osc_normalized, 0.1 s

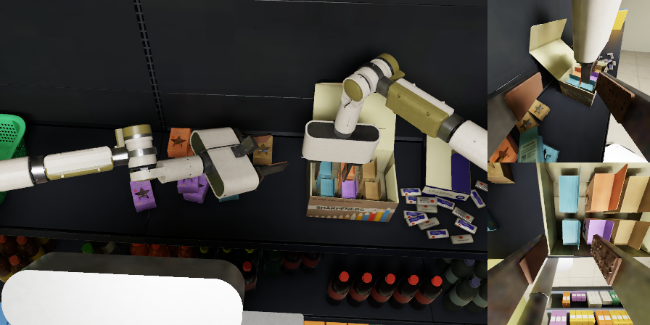R 553 -253 145, 3 1 -100, -3 -100 -1, 56. L 540 -113 240, 48 -79 -38, -87 -48 -10, 70. Camera -61 -82 1083, 56 3 -83, 5 -100 0

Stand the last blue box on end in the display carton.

[0.000, 0.000, -0.002, 0.000, 0.000, 0.000, -0.34, 0.000, 0.000, 0.000, 0.000, 0.000, 0.000, -0.66]
